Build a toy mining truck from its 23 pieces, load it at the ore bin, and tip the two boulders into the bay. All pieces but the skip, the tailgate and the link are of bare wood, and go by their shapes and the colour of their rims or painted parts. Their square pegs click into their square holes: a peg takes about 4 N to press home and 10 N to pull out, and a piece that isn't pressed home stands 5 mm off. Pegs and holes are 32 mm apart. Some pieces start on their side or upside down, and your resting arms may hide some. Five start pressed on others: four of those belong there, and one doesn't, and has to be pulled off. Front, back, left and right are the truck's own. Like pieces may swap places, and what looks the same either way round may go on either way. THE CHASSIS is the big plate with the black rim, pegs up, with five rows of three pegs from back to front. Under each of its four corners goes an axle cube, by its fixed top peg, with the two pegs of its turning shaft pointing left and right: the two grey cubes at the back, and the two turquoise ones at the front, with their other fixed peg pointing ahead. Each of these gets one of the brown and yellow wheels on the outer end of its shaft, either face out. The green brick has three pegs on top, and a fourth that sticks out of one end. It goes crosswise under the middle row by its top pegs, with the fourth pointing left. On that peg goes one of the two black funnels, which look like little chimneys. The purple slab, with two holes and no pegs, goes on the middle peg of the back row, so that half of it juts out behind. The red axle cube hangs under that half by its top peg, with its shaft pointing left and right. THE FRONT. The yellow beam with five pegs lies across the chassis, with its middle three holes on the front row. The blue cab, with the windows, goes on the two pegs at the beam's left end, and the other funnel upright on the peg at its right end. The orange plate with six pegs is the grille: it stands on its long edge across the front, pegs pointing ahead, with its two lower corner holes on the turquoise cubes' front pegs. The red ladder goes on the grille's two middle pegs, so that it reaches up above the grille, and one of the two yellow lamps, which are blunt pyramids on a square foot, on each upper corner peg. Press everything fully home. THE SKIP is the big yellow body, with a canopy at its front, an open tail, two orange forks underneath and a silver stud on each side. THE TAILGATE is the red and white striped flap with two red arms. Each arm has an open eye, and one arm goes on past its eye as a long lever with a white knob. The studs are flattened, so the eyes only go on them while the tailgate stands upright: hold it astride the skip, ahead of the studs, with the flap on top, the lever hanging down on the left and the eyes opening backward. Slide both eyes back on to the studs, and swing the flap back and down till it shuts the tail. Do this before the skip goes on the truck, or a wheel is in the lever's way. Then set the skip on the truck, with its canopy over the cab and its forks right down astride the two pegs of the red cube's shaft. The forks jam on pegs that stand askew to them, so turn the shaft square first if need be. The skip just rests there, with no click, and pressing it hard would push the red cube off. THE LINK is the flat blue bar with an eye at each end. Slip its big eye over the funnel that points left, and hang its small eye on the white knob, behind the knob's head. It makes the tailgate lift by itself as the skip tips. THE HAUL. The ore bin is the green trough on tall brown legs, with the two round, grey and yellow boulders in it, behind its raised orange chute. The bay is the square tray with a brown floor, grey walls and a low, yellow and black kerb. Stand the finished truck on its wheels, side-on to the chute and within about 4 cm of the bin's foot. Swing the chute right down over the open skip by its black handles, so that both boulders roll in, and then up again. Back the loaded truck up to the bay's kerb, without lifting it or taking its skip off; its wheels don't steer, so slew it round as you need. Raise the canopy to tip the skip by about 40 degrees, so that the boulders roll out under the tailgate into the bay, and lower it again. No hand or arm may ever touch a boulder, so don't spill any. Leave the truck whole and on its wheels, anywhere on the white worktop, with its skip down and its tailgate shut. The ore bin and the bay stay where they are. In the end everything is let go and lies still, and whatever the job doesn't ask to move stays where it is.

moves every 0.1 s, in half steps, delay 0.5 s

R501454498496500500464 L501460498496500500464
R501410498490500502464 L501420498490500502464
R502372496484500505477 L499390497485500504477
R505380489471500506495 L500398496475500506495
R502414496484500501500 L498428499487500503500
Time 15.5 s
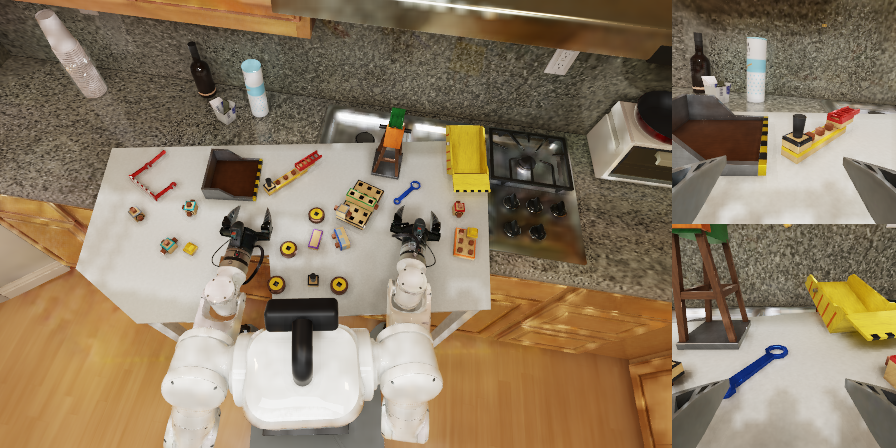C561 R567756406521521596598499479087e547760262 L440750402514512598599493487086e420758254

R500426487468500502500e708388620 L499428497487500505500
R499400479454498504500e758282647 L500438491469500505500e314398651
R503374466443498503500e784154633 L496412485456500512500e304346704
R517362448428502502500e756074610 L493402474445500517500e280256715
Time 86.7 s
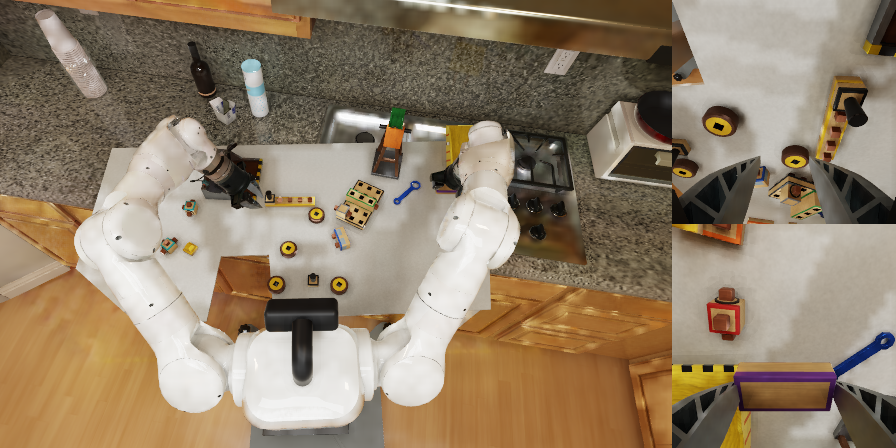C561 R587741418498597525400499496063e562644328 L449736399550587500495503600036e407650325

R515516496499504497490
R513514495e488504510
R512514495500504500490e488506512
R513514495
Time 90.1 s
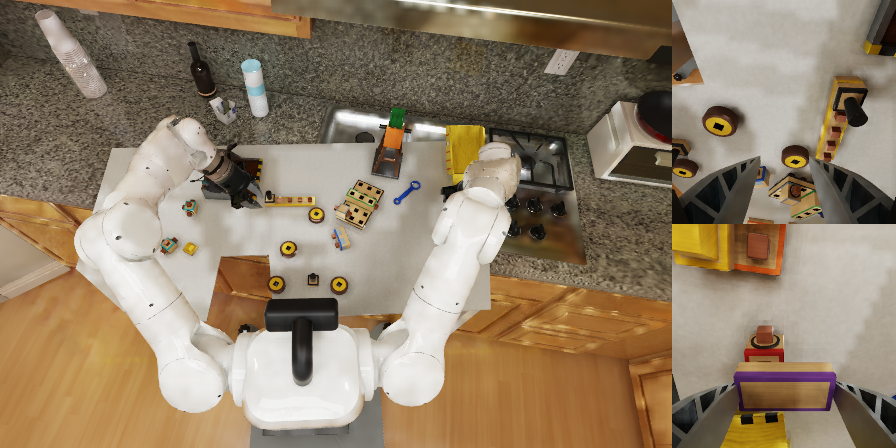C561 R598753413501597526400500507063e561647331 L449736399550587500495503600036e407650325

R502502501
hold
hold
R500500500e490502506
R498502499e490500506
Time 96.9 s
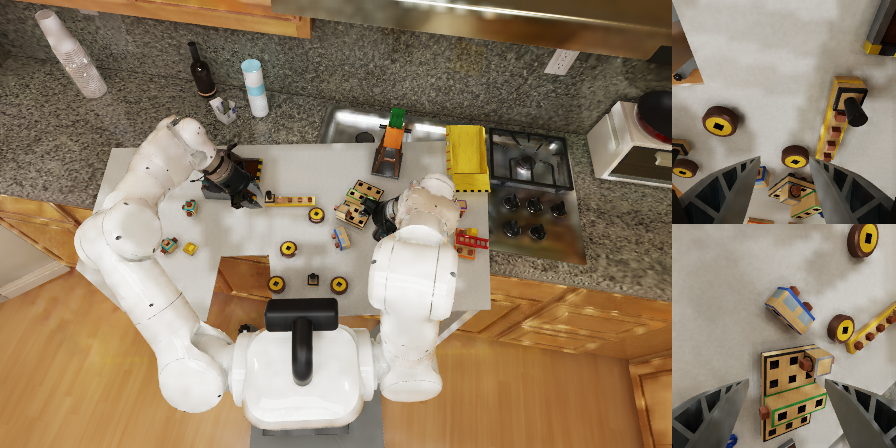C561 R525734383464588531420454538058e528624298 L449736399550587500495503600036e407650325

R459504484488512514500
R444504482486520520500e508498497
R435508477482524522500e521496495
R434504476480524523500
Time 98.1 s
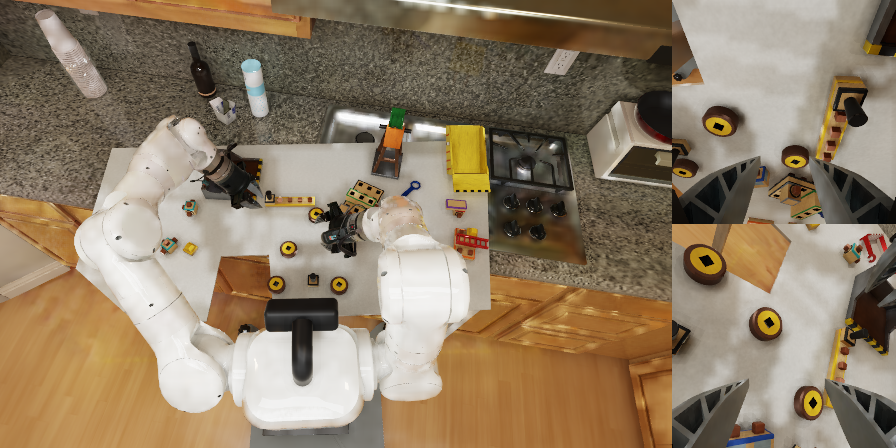C561 R490735373440575528470447579058e530623295 L449736399550587500495503600036e407650325

R434514485480524522500e526510537
R432514484478524522500
R431516486480524523500
R429516490480524522500
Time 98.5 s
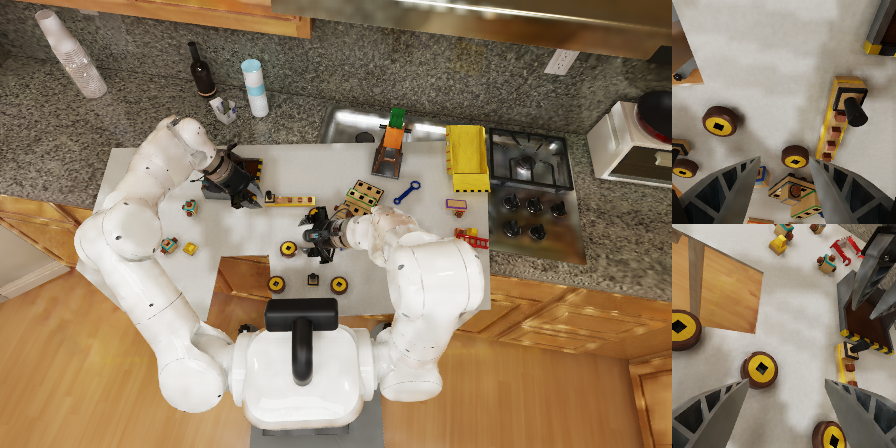C561 R477736370434569530494456590058e535623299 L449736399550587500495503600036e407650325

R456512490488514512500
R454512493489512513500e503518539
R439514497486518515500e500528554
R444514492487514513500
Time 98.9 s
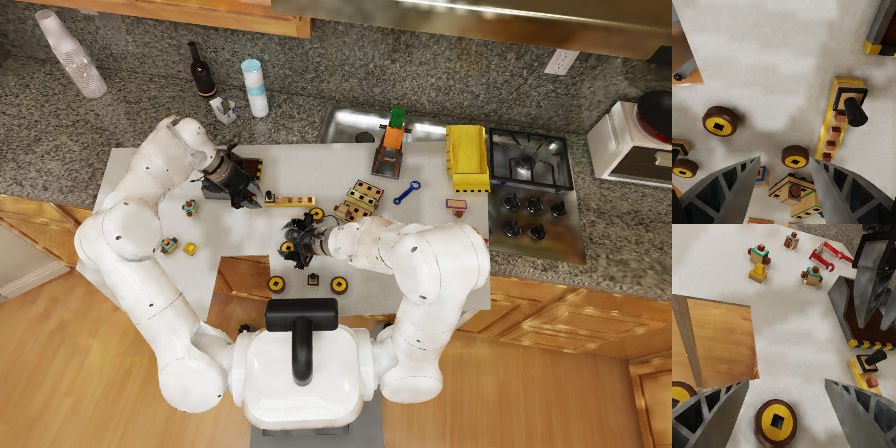C561 R464738368429562533517470594058e538626306 L449736399550587500495503600036e407650325

R444510497489510513500
R436516499488512514500
R426516497488514516500
R454510498493508510500
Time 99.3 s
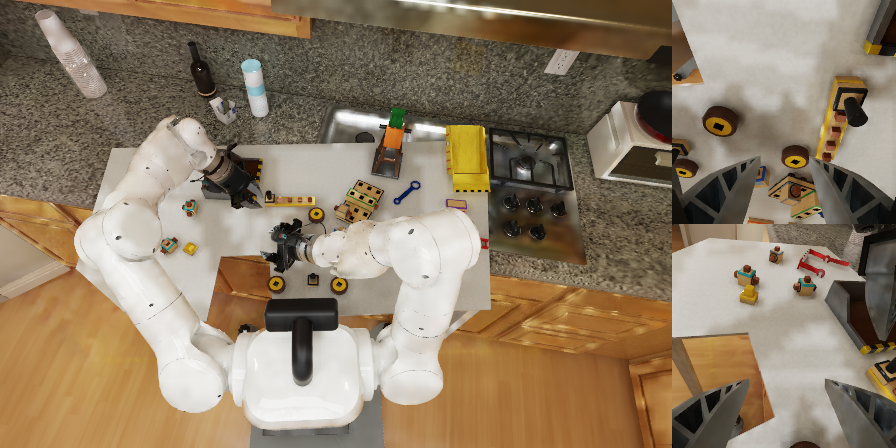C561 R453741367427557537533482593058e537629314 L449736399550587500495503600036e407650325

R455510500496504507500e489528532
R440514504497504505500e477536538
R426520497495502506500
R453510501
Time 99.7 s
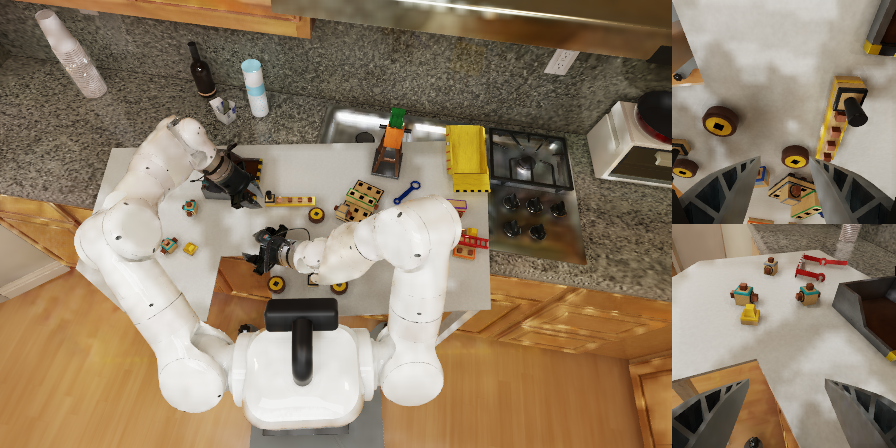C561 R440744367425553539543494590058e533635323 L449736399550587500495503600036e407650325

R454510507
R440516508
R427522504
R454512507e484534523
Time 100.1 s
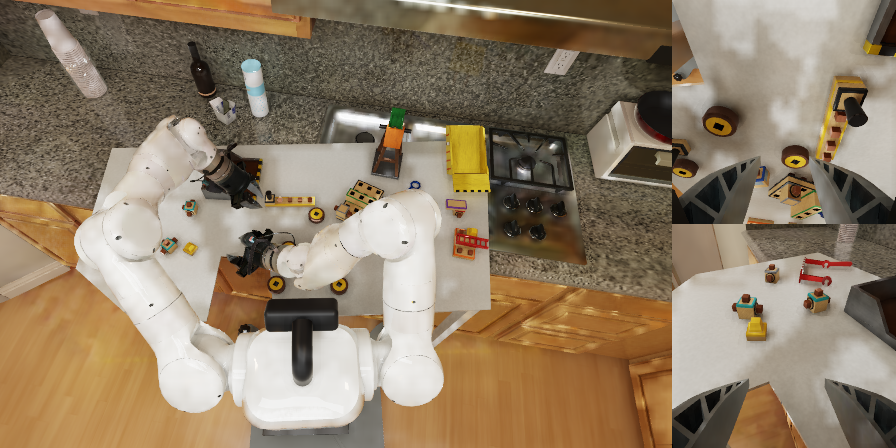C561 R429747366424551540546499589058e528642330 L449736399550587500495503600036e407650325

R461510507e495534524
R458514508
R454514502
R466510506
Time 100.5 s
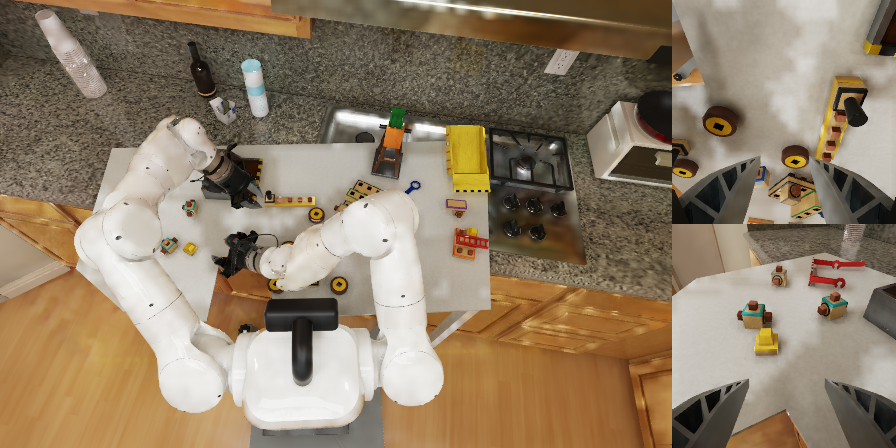C561 R418750367423550540546500589058e521647334 L449736399550587500495503600036e407650325

R472508506e497532519
R478508505e505532522
R483504503
R491506500
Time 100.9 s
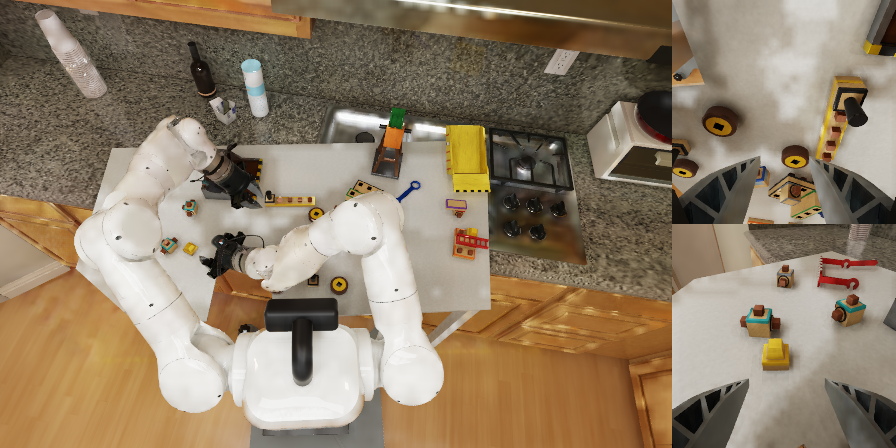C561 R409753367423550540546500589058e516654337 L449736399550587500495503600036e407650325

R498512495
R503514495e510522516
R504516496e514524518
R504512493
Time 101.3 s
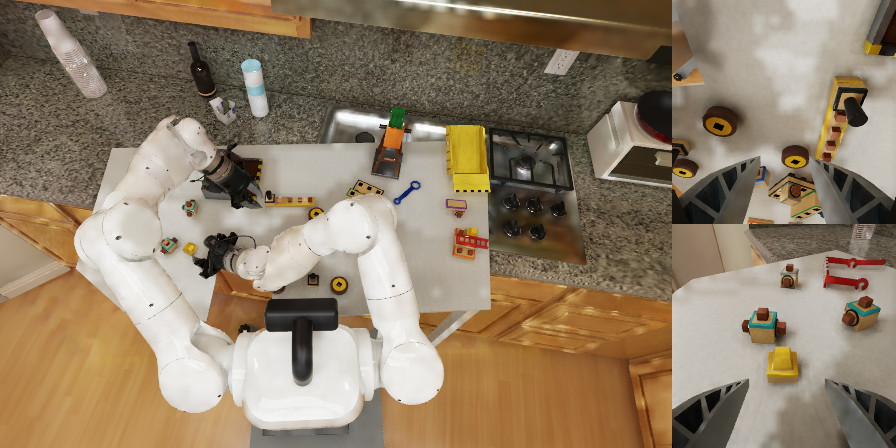C561 R404755368423550540546500589058e514659340 L449736399550587500495503600036e407650325

R501506494
hold
hold
hold
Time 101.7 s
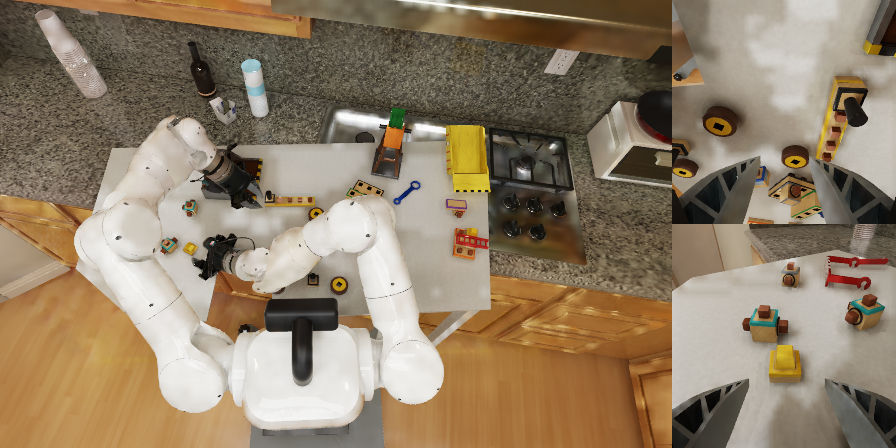C561 R404757368423550540547500589058e514661341 L449736399550587500495503600036e407650325

R496508503
R493518505
R483522512
R477520515e497538514
R477514515e505538518
R482510514
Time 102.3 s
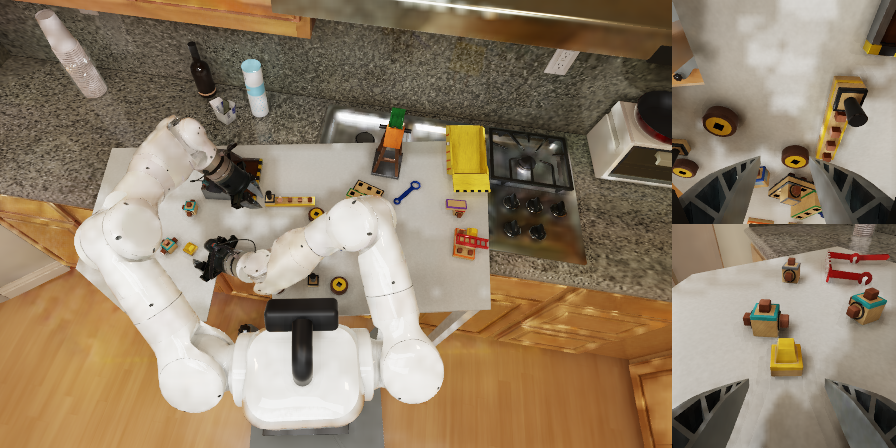C561 R404758367423550540546500589058e515664342 L449736399550587500495503600036e407650325

R483506512
R485508508
R488508507e506526510
R489508508e512530512
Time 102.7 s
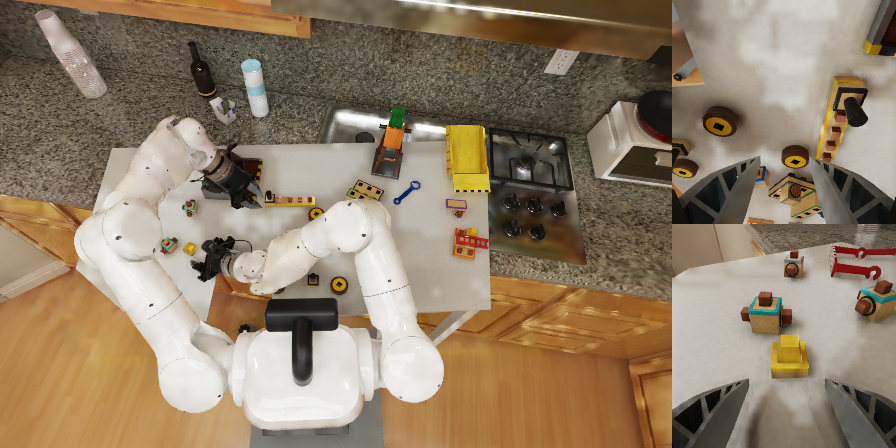C561 R401762369423550540546500589058e513668344 L449736399550587500495503600036e407650325

R491506509
R492502507
R493504505
R495504502e506516505
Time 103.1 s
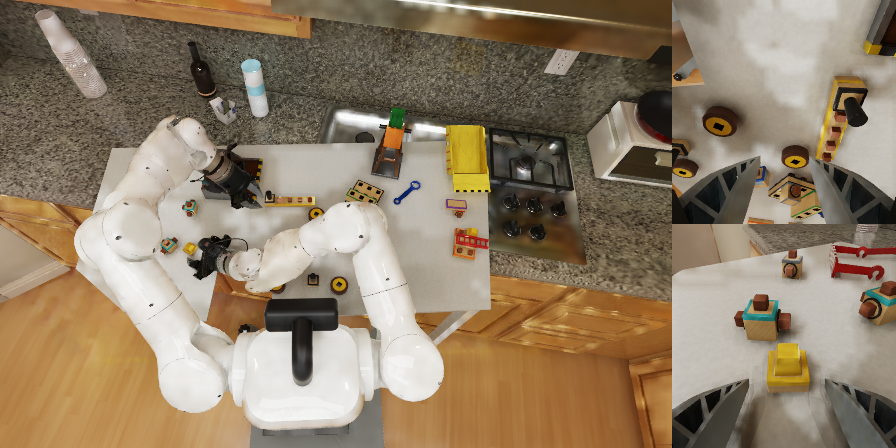C561 R397764370423550540546500589058e512673345 L449736399550587500495503600036e407650325

Re508514506
R501500503500500500460
R501500503501500498460
R501500503500500500460
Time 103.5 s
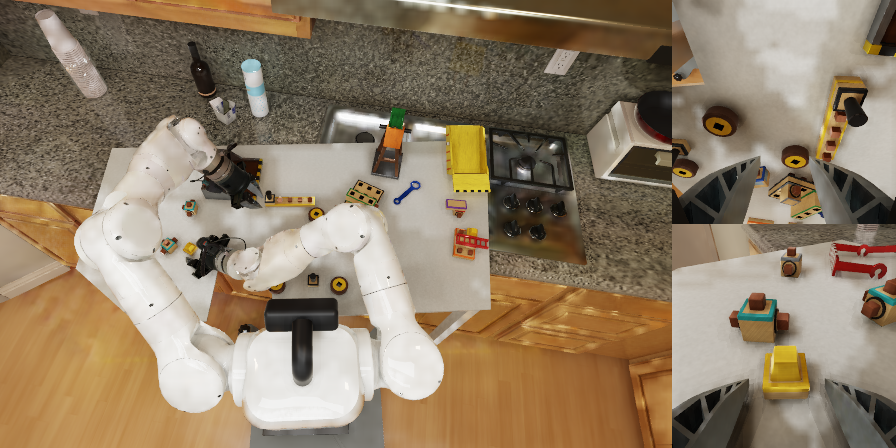C561 R396765372423550540547500588058e513677346 L449736399550587500495503600036e407650325

R501500503500500500470
R499500502500500500471
R500500500500500500470
hold
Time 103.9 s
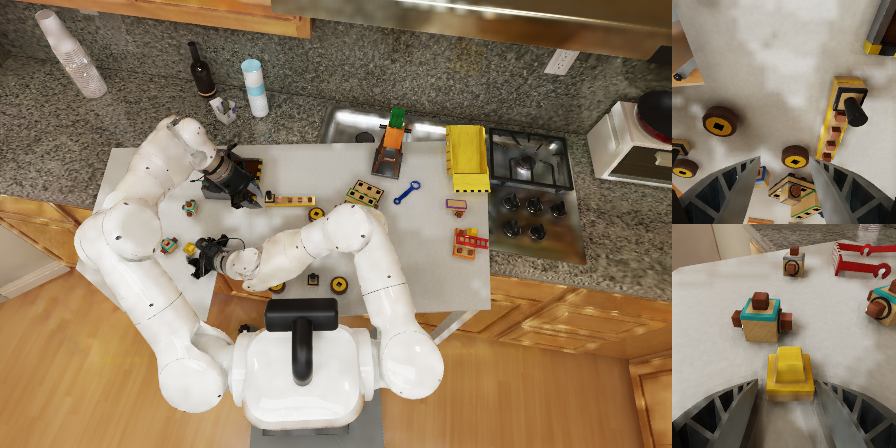C561 R395765371423550540546500589038e513678347 L449736399550587500495503600036e407650325

hold
hold
hold
R496456489
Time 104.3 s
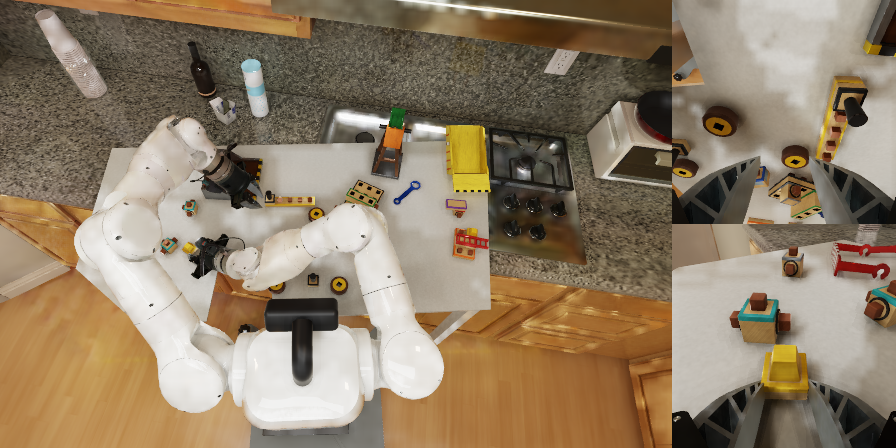C561 R395765372423550540546500589031e514678347 L449736399550587500495503600036e407650325

R492410480
R494386463
R504396446e540464500
R528428452e555480507
R548450470
R562464479
R537474485
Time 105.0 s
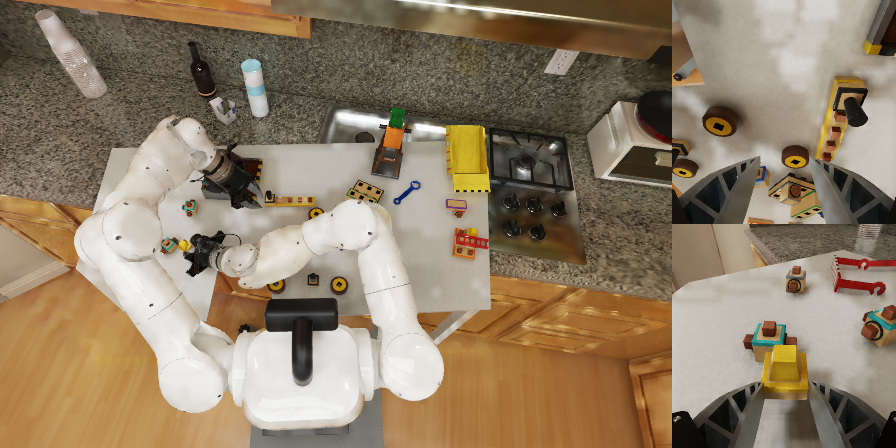C561 R395754369423550540547500588031e516673346 L449736399550587500495503600036e407650325

R542488492499500497490
R560490501497504496490
R571486506497506496490e571498501
R547492499e548506502
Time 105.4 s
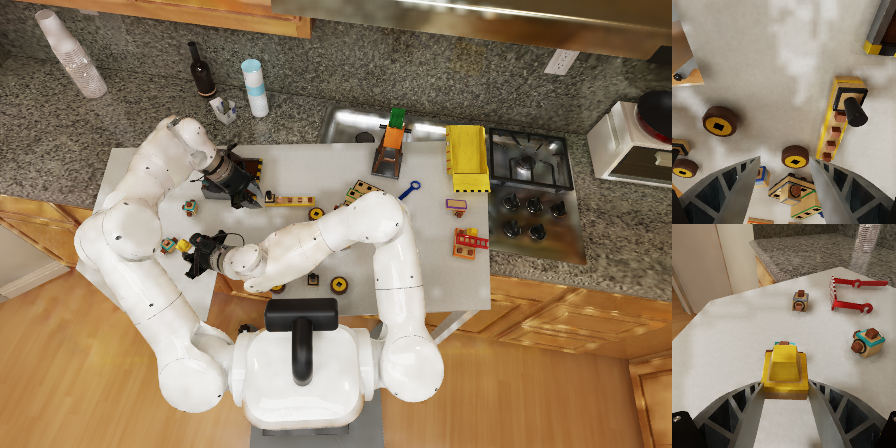C561 R400742363423550540547500588031e525667347 L449736399550587500495503600036e407650325

R547496501495506497490
R560496505492508494490
R571492510490510493490
R545492504496506496490
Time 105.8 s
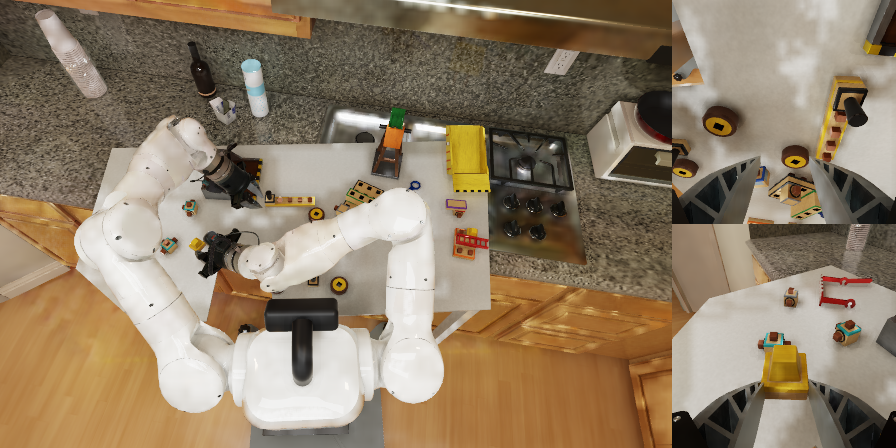C561 R413737362425552541548501588031e536663346 L449736399550587500495503600036e407650325

R545496504494506495490e541506494
R563498509491508491490e554510489
R571498515490512493490
R544498506494508495490
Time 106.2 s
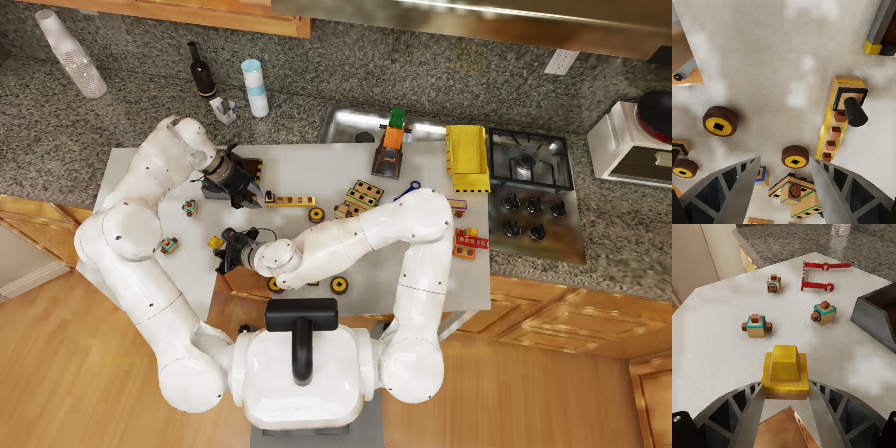C561 R423737363428555542552503585031e546662345 L449736399550587500495503600036e407650325

R545496509495508493490
R561496512491510491490
R572494517491512491490
R547496510495508493490e536508486
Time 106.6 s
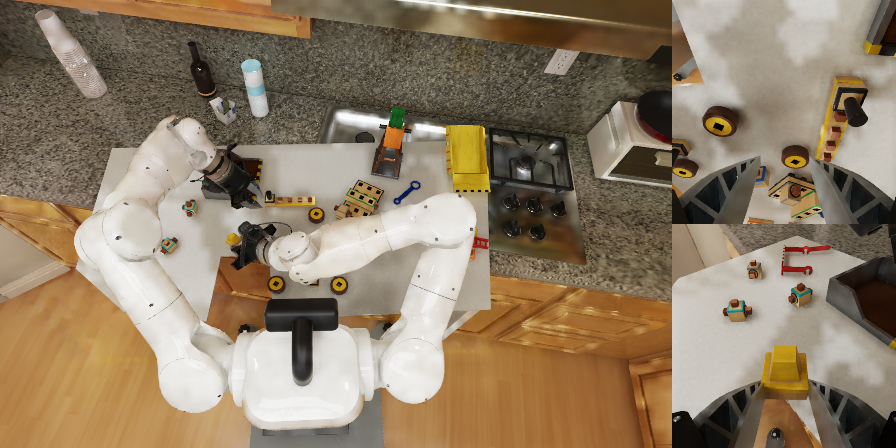C561 R437737365434562543558505581031e558662343 L449736399550587500495503600036e407650325

R547498510495508493490e533512487
R559500511491510491490
R571498519490512488490
R547496512495508493490
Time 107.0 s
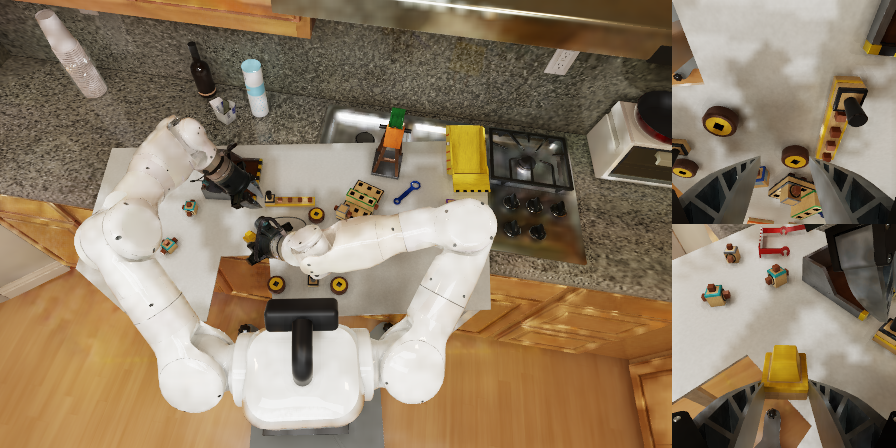C561 R448736367441568543564507577031e566662339 L449736399550587500495503600036e407650325

R548496517496510494490
R562498515494512490490
R573496518494512490490e537512476
R548496515496508494490e525514486
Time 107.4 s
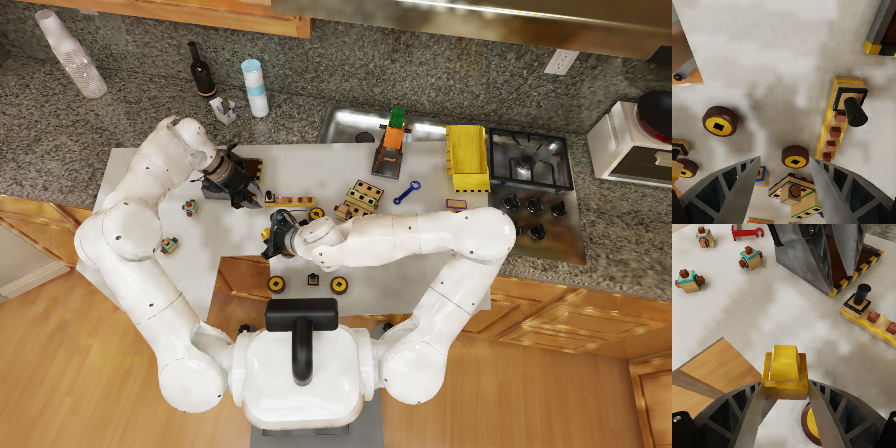C561 R460737370449575542569507572031e574663335 L449736399550587500495503600036e407650325

R545498513496510494490
R560498514495512491490
R572494522495514491490
R548496515496510494490
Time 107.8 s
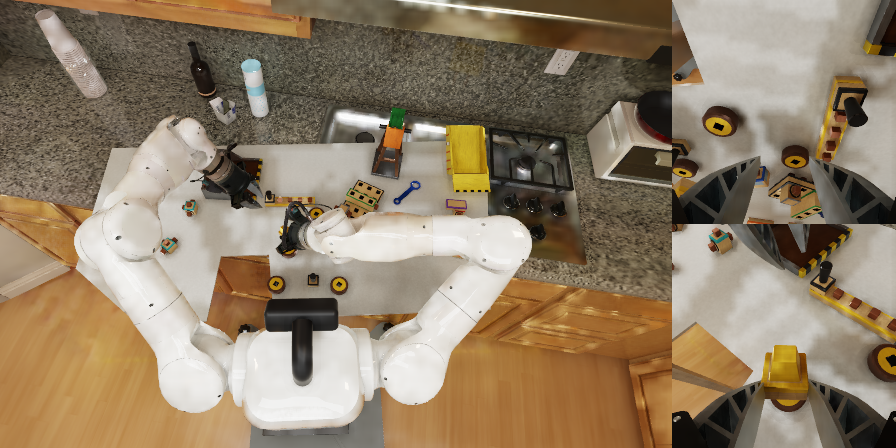C561 R472737372457580542575506566031e579662330 L449736399550587500495503600036e407650325

R548496515498510495490
R562496515497510492490
R573494520498512490490
R548494515501510494490e518514486
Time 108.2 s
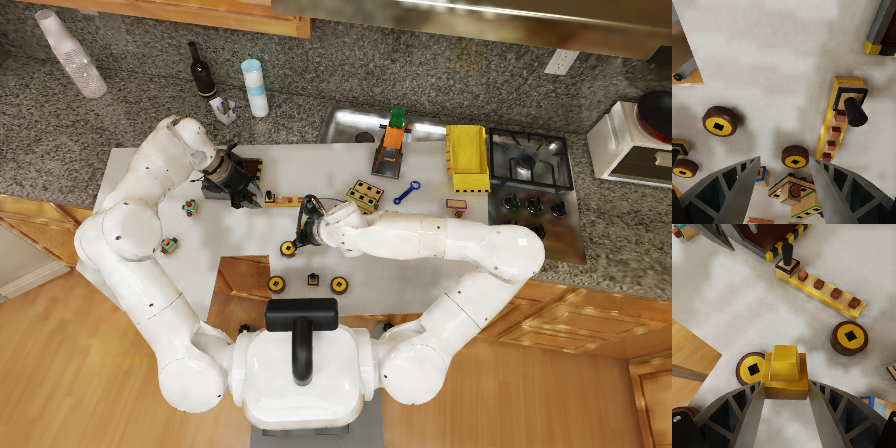C561 R484737375464583542579504561031e585664326 L449736399550587500495503600036e407650325

R548494515500510496490e519516485
R561496512499510493490
R572496517502514492490
R547496512502510496490
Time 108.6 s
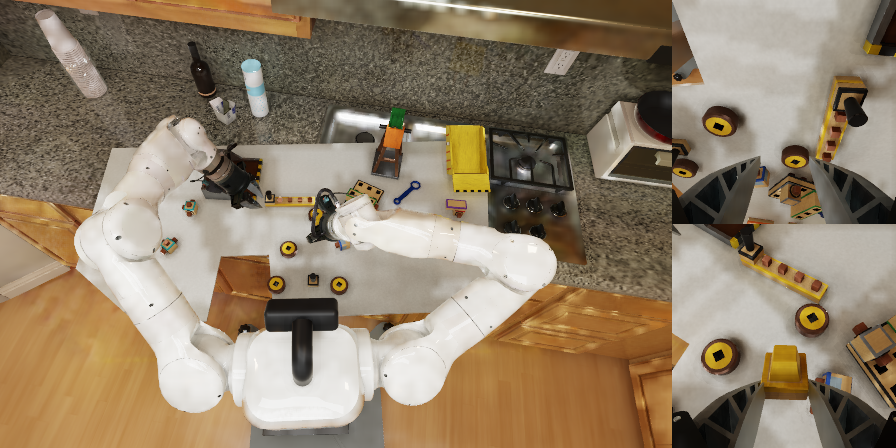C561 R495736377472586542584501555031e589665322 L449736399550587500495503600036e407650325

R547496510502508496490
R561494512503510495490
R572492517505514494490
R548496510504508496490
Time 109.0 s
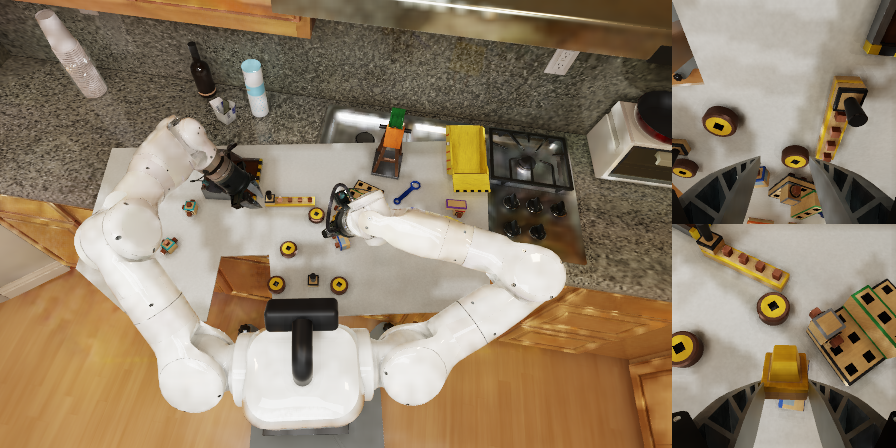C561 R507736380479587544588496548031e593668318 L449736399550587500495503600036e407650325

R548496510504508496490
R561494512506512496490
R573490516508514497490
R547494510505508498490
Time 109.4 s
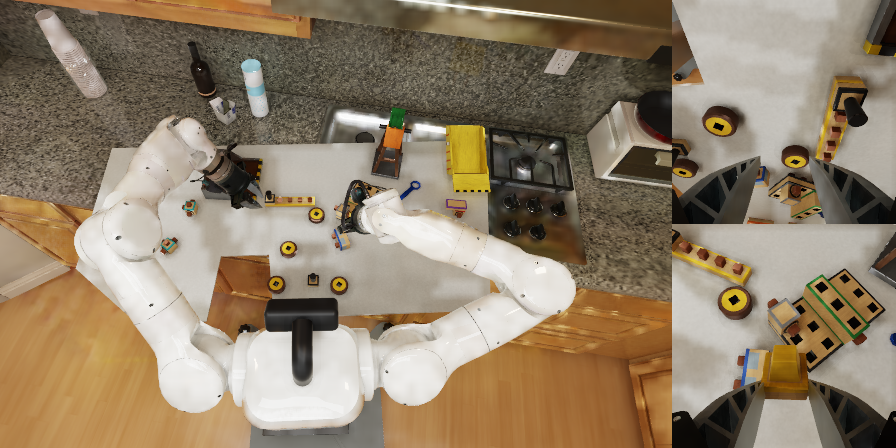C561 R517735382485588546590494543031e597670313 L449736399550587500495503600036e407650325

R547494510506508496490
R562492510510510498490
R573492514512514499490
R547494508507508499490
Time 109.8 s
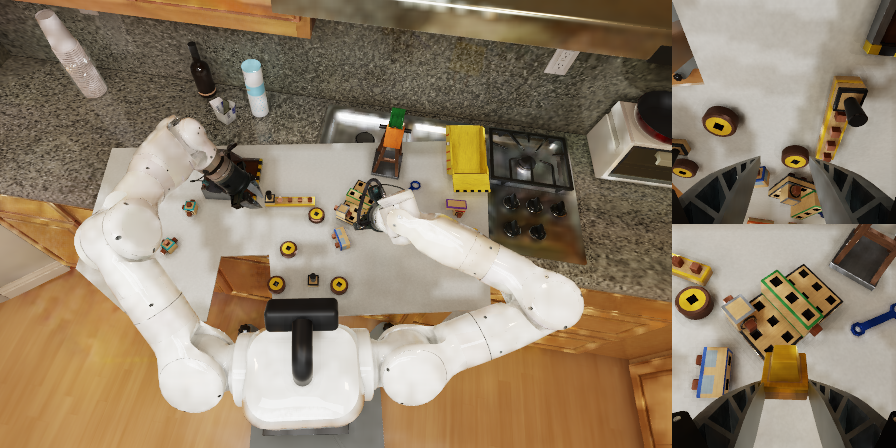C561 R531734385492586550593489534031e601674306 L449736399550587500495503600036e407650325

R546494507509508500490
R562492510513512500490
R571492510513514500490
R544496506508508502490
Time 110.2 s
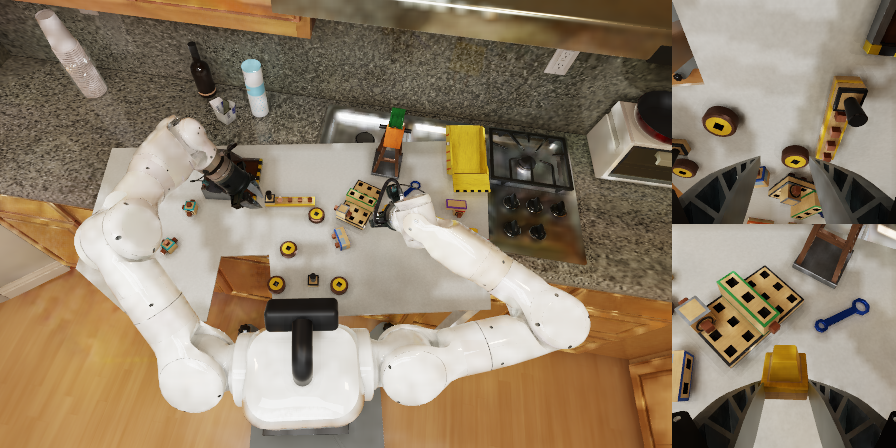C561 R543733388497583555596486526031e605680299 L449736399550587500495503600036e407650325

R545496504510508503490
R560494505514510503490
R571494506516514503490
R545498504510508503490
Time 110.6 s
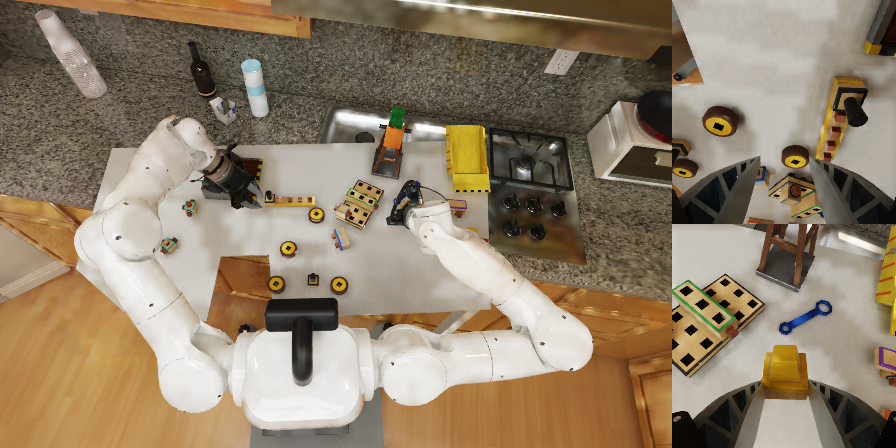C561 R555732390502579562597484517031e608687291 L449736399550587500495503600036e407650325

R546496502512508504490
R561494503517512506490
R572492502519516507490e488522434
R544494502511508505490e493496456
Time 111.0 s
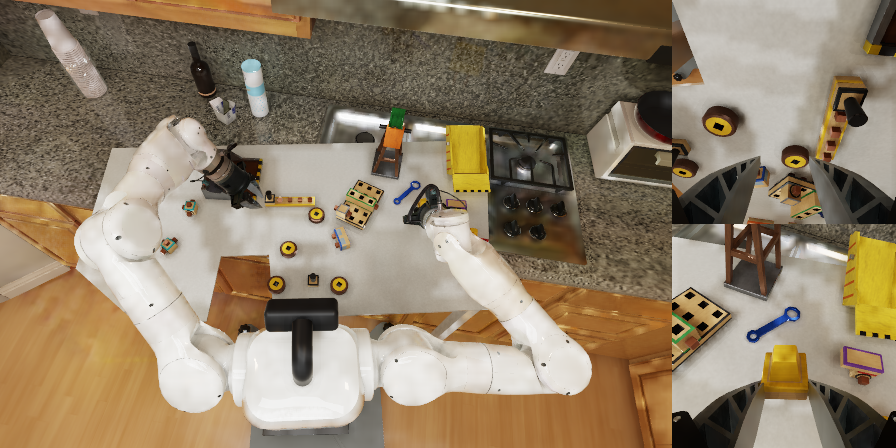C561 R567730391505573569598485509031e608695281 L449736399550587500495503600036e407650325

R548498497512510504490
R564498496517514506490
R574500494518514509490
R546500498513508506490e487494458
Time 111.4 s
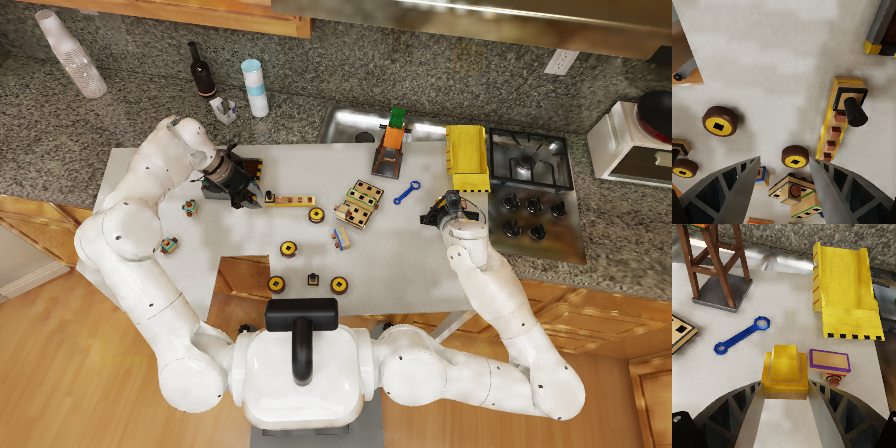C561 R579729392509565575599488499031e607703271 L449736399550587500495503600036e407650325

R546508487511510505490e485484453
R554516476511512505490
R567520468513514506490
R540512482507508504490
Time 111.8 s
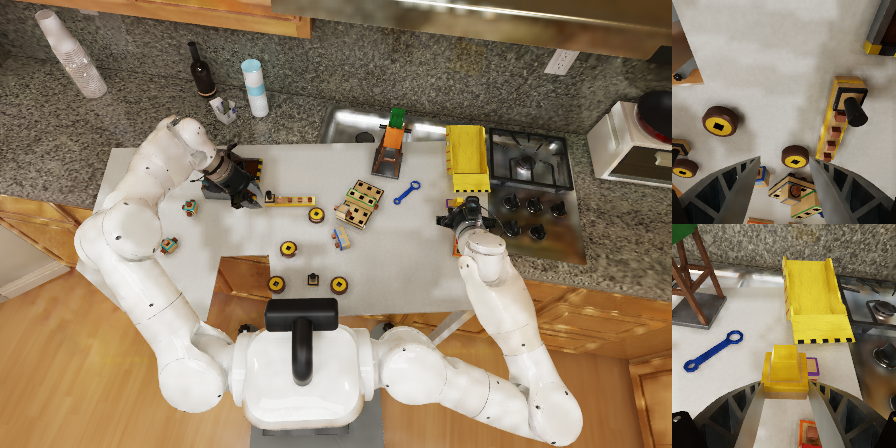C561 R591729391512558581599492490031e604706260 L449736399550587500495503600036e407650325

R520530472e480492463
R509542460e469488449
R510550452
R503534470
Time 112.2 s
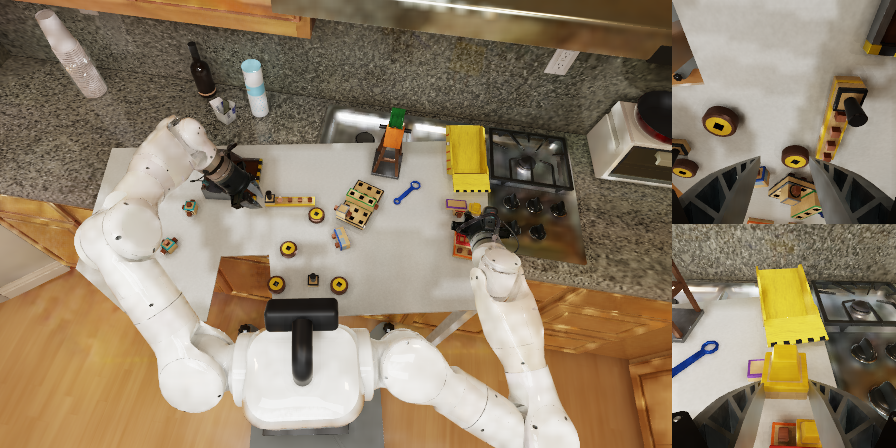C561 R601730388516551585598498482031e599706250 L449736399550587500495503600036e407650325

R495530478
R488528479
R488530479
R489522486
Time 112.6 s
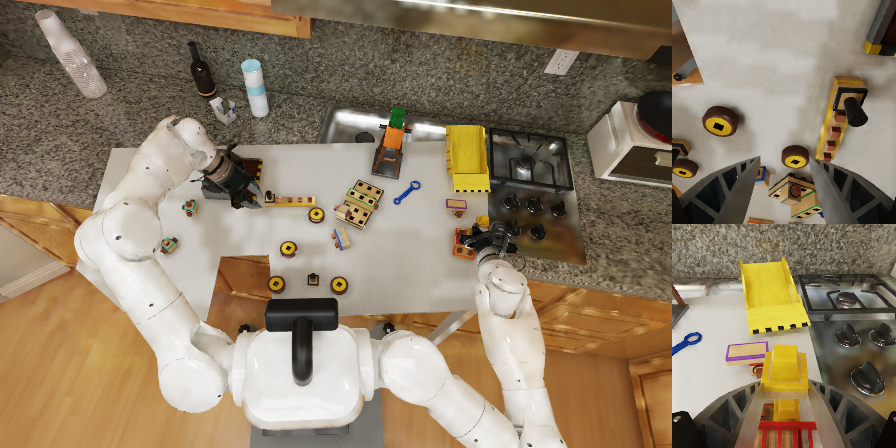C561 R607737381518549585598499479031e594707241 L449736399550587500495503600036e407650325

R491518487
R492514489
R493512492
R495510493
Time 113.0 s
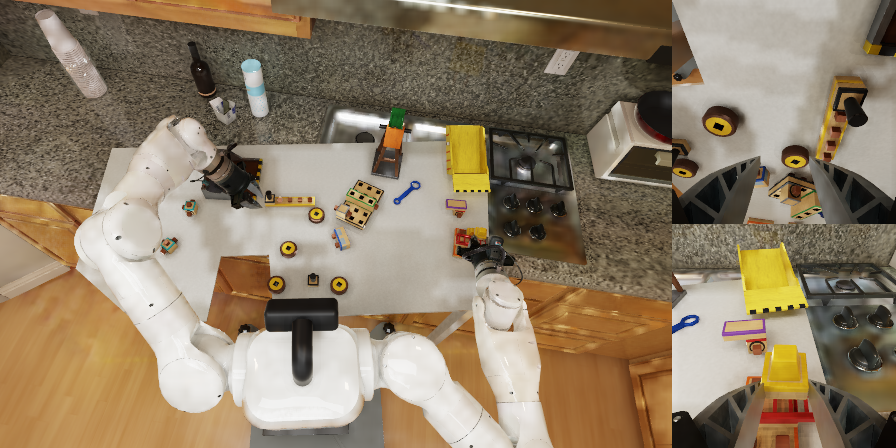C561 R606743376518549585598499479031e589706235 L449736399550587500495503600036e407650325

R495510493
R495512493
R494508495
R496502498
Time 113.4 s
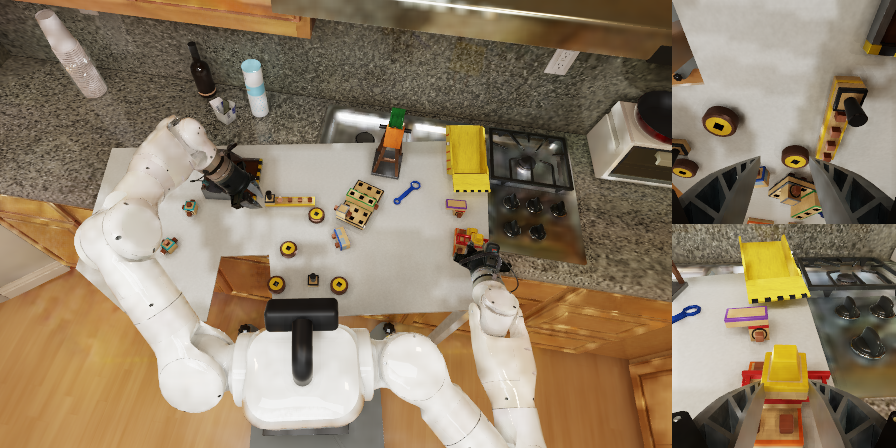C561 R605747373518549585598499479031e587706232 L449736399550587500495503600036e407650325

hold
hold
hold
R501508498
